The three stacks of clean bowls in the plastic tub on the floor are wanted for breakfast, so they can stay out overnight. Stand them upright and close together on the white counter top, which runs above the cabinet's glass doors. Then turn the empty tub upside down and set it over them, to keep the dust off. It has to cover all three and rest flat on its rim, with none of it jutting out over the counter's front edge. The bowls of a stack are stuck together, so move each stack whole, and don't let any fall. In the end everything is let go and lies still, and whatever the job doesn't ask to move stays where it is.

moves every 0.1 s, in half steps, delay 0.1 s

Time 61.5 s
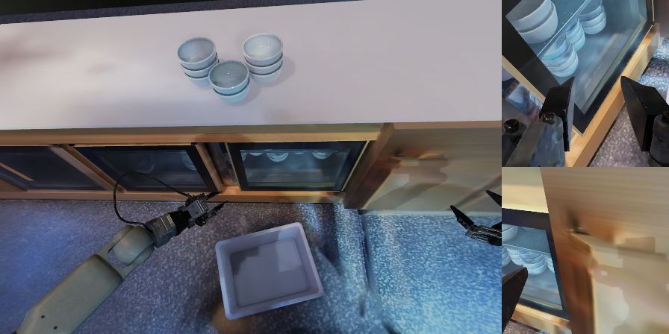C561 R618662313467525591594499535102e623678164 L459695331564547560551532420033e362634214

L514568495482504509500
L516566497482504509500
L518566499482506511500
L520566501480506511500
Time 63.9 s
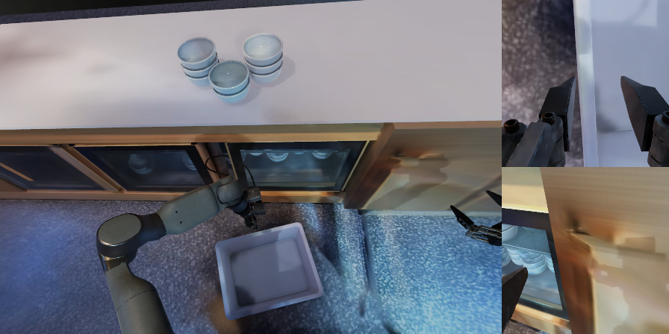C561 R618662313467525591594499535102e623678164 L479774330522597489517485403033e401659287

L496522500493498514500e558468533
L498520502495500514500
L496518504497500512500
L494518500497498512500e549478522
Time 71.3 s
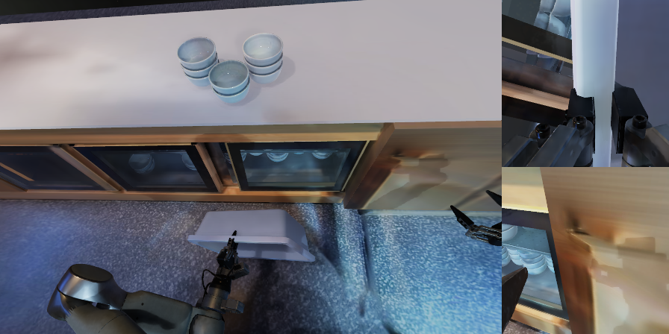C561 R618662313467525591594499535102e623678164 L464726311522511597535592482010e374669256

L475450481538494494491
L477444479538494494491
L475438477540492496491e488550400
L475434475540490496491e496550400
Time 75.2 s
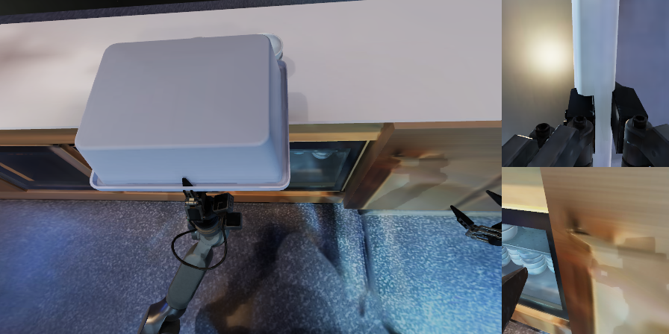C561 R618662313467525591594499535102e623678164 L457607307503400507504507600010e409726236

L509476570
L513478567502502498491
L515478567e547486564
L515478569e543482562
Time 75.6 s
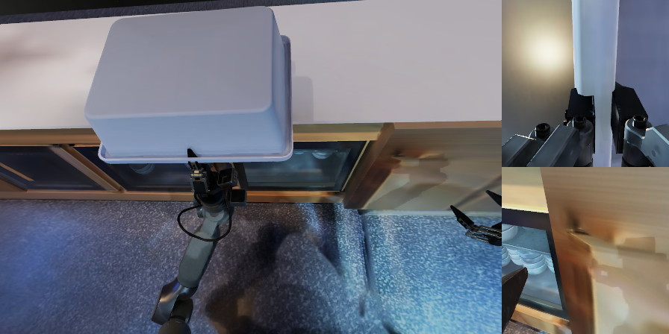C561 R618662313467525591594499535102e623678164 L460603322501400505505505600010e419725251

L513478569
L513476569500500498491
L515476567498502500491
L515478569
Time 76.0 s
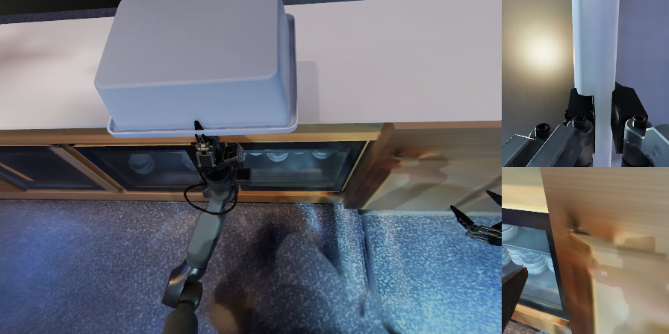C561 R618662313467525591594499535102e623678164 L463598336500400505506506600010e427721263

L515480569496500500491
L517486571492500500491e500464544
L519492571490500502491e492464538
L521508567486498505491
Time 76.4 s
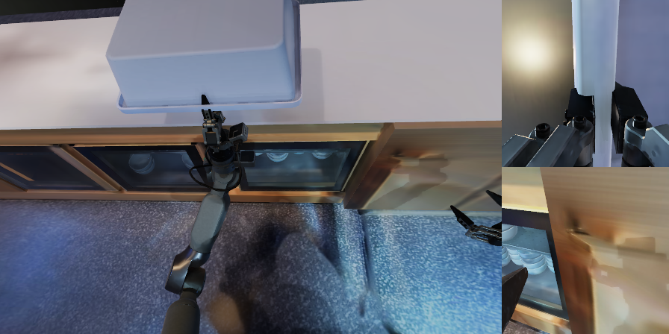C561 R618662313467525591594499535102e623678164 L466596350501400510506510599010e429715271

L519522563480498505491
L514544547476498503491
L511560528476498503491
L508568506480500503491
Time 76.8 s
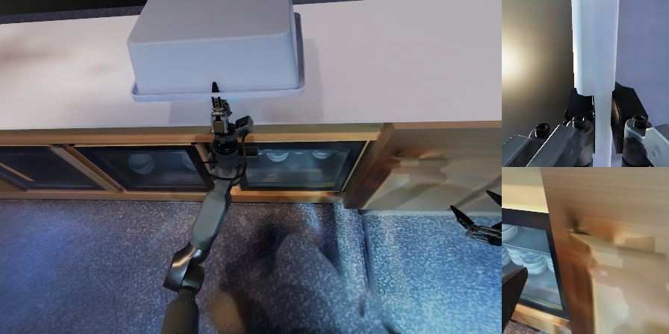C561 R618662313467525591594499535102e623678164 L469600361503403523505523597010e429714272

L506568492484502503491
L501568488498500500491
L499566488512500499491
L498542498510500498491
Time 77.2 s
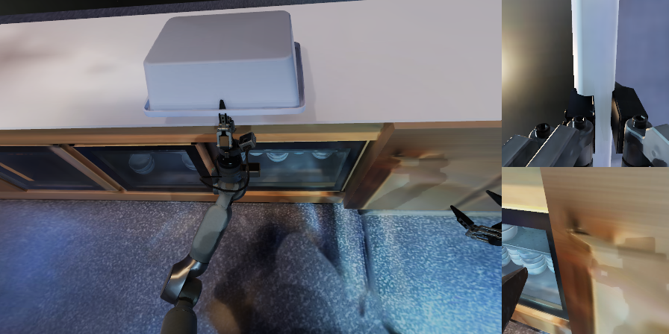C561 R618662313467525591594499535102e623678164 L471616361505405531504531595010e426720264

L496538504506500498491
L496536494510500500491
L498540498510500500491
L496530502506498498491
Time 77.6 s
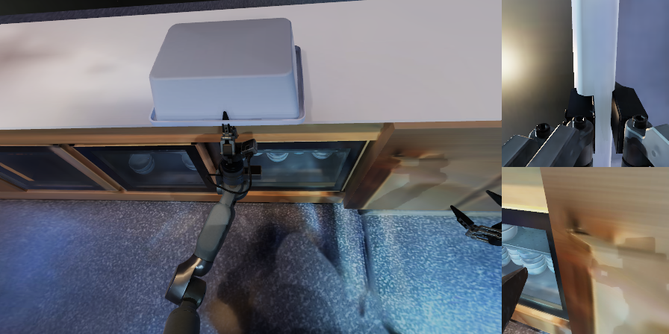C561 R618662313467525591594499535102e623678164 L471625361505403524505524597010e429721263

L496520502506500498491e494492508
L496516496506500500491e490490510
L500514498506498502491
L500514498
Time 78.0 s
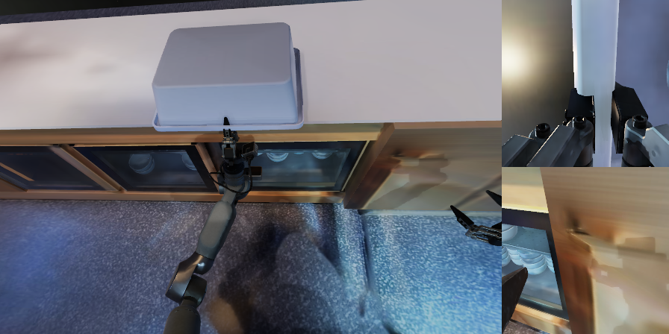C561 R618662313467525591594499535102e623678164 L470630361504402521505521598010e429720264

L500512498504500500491
L498510496506500500491
L498510498
L498506498504500498491
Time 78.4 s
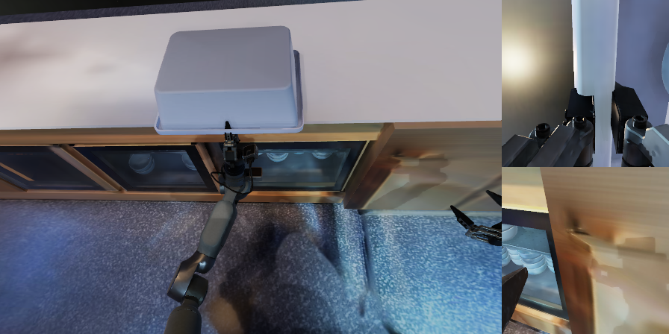C561 R618662313467525591594499535102e623678164 L471633360504402518504518598010e431720265

hold
L498496500e492492506
L496494500e490492506
L498496498
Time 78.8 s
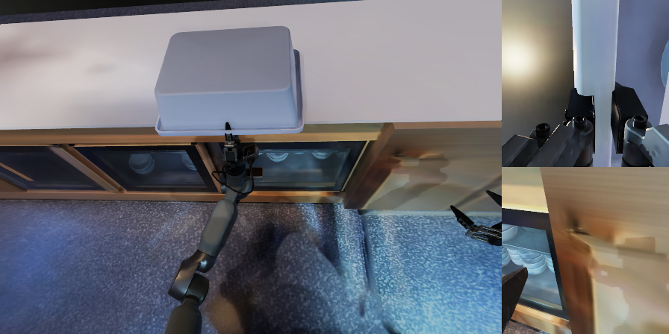C561 R618662313467525591594499535102e623678164 L471634360503402517505517598010e431720265

L498498498
L498496498
L498496498
L498496498
L498508496502500500514
L498520494502500500510
L498538494500500500508
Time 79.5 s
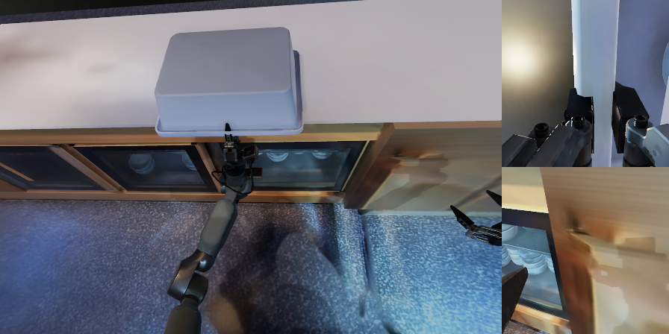C561 R618662313467525591594499535102e623678164 L470634360504401516504516599011e430720266

L496556498
L496570498
L496574496494500500500
L498550490478502501500
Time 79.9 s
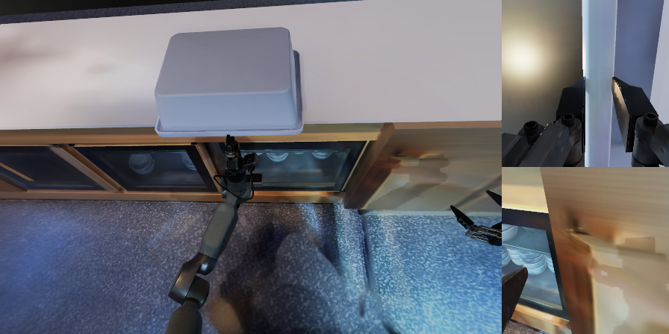C561 R618662313467525591594499535102e623678164 L470644357504401515504515599019e430722262

L497524482466506504500
L498500464464508504500
L500492462464508502500
L502490460464510502500
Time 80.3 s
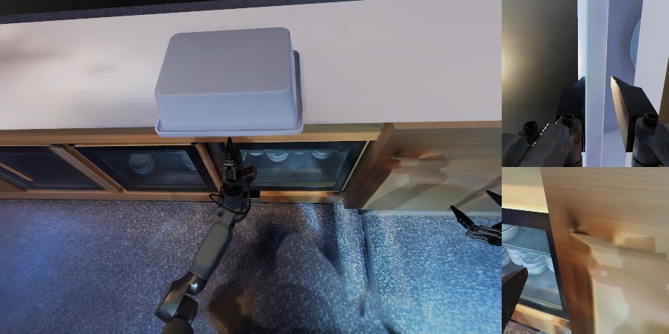C561 R618662313467525591594499535102e623678164 L469649355507408537506538592019e420726248

L502490462464510504500
L500488464464508504500e452500420
L502486466462508502500e465502424
L497464480464508502500
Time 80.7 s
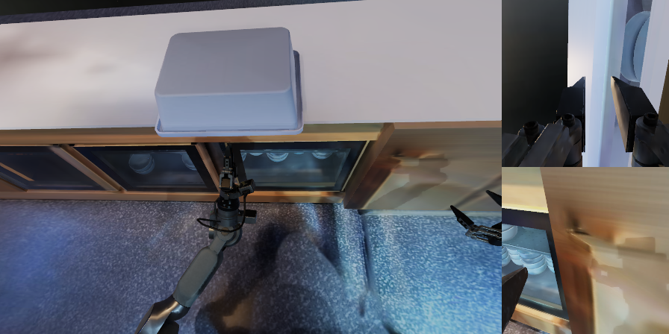C561 R618662313467525591594499535102e623678164 L470647350512421561509562578019e407726235

L498442492468508501500
L498428502474506501500e489490513
L502426508478506501500e507498528
L497430520482504501500
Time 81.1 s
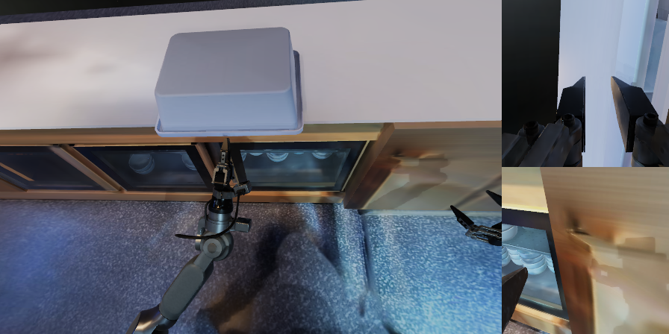C561 R618662313467525591594499535102e623678164 L470638350517438577511579561019e402723232

L499436530482504501500
L502460550488502503500e527496561
L503476558e540506550
L498502548
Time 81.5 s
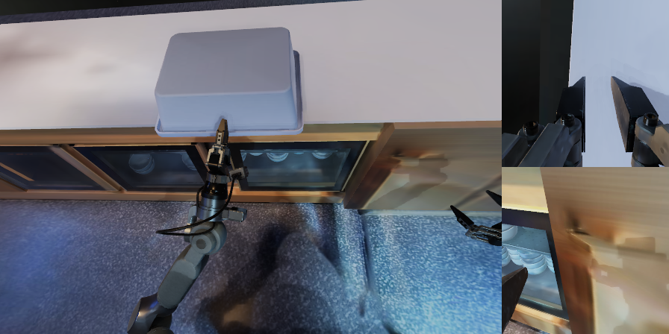C561 R618662313467525591594499535102e623678164 L470627357519446582512584553019e404721243

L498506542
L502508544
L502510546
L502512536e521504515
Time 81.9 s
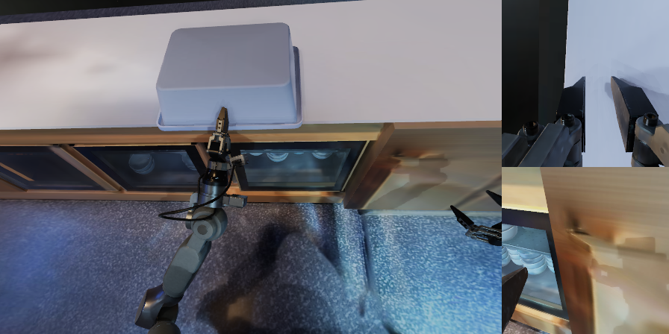C561 R618662313467525591594499535102e623678164 L470626365519446582511584553019e408721248

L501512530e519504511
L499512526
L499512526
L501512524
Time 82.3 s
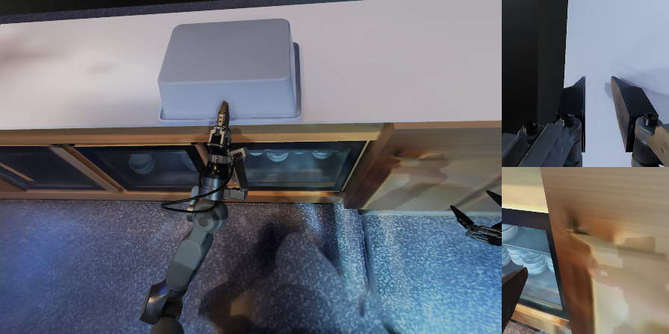C561 R618662313467525591594499535102e623678164 L470626370519446582511584553019e411721251

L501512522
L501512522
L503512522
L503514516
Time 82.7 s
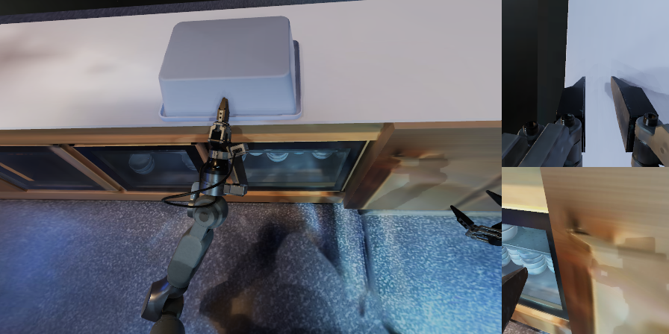C561 R618662313467525591594499535102e623678164 L470626373519446582511584553019e412721253

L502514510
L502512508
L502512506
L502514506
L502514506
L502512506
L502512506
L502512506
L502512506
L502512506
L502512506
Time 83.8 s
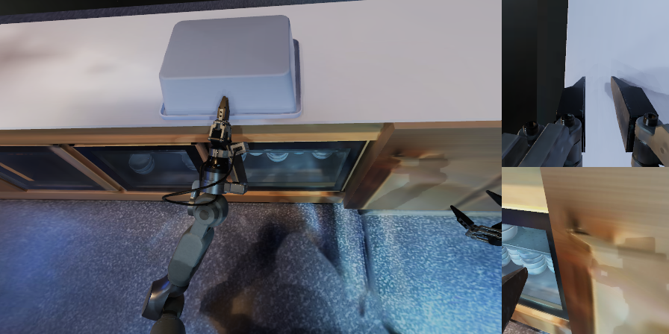C561 R618662313467525591594499535102e623678164 L470626373519446582511584553019e412721254

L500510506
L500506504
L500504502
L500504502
